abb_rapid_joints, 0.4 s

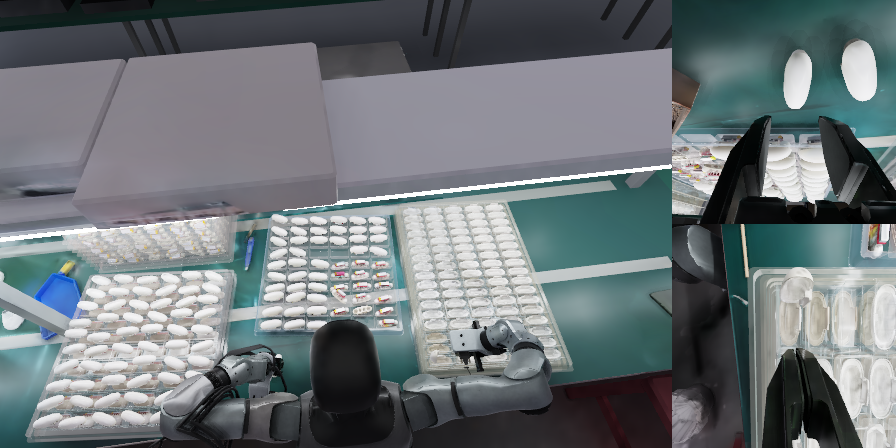R joints -50 -118 87 2 39 -42 55, 131 -295 131, 2 42 -91, 100 -6 -1, 0. L joints -36 112 -54 -47 63 -26 -30, 165 196 77, 30 -9 -95, 22 98 -2, 35. Camera -89 20 1079, 57 -3 -82, -9 -100 -3
T_ROB_R: MoveAbsJ [-49.5,-118.0,86.7,2.4,38.8,-42.4,54.7], vmax, fine, tool0;
T_ROB_R: g_MoveTo 0.0;
T_ROB_L: MoveAbsJ [-35.7,112.0,-53.8,-46.5,63.2,-26.0,-30.0], vmax, fine, tool0;
T_ROB_L: g_MoveTo 35.2;

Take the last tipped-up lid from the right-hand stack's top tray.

T_ROB_R: MoveAbsJ [-49.6,-117.9,86.7,2.4,38.9,-42.4,54.7], vmax, fine, tool0;
T_ROB_L: MoveAbsJ [-36.2,104.8,-54.2,-43.9,54.7,-22.2,-27.4], vmax, fine, tool0;
T_ROB_L: g_MoveTo 36.0;
